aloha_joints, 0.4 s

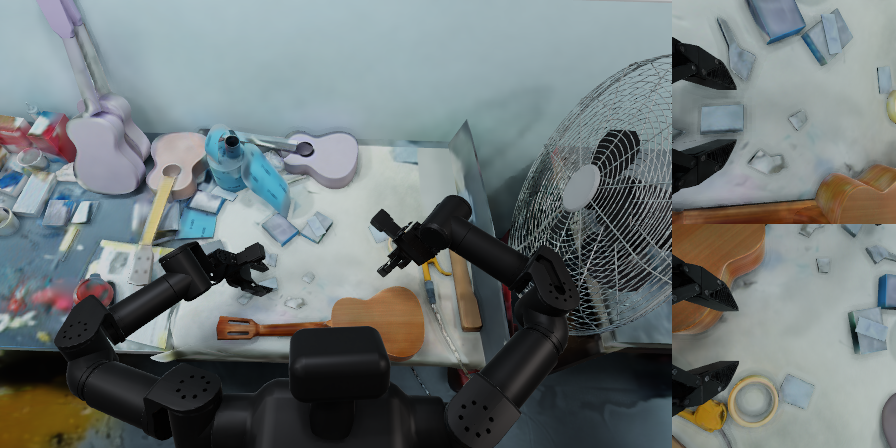R joints -85 -49 84 -101 -96 74 -11, 464 -161 117, 16 20 -97, 77 -64 0, 65. L joints -57 68 -76 -109 36 35 -38, 426 211 37, 15 -50 -85, -96 -28 0, 66. Camera -44 1 1249, 49 0 -87, 3 -100 1
[-0.988, 1.180, -1.329, -1.904, 0.625, 0.603, -0.657, 0.61, -1.490, -0.852, 1.470, -1.769, -1.676, 1.294, -0.199, 0.61]

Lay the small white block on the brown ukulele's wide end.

[-0.970, 1.183, -1.327, -1.912, 0.650, 0.613, -0.609, 0.61, -1.493, -0.852, 1.472, -1.771, -1.676, 1.293, -0.199, 0.61]
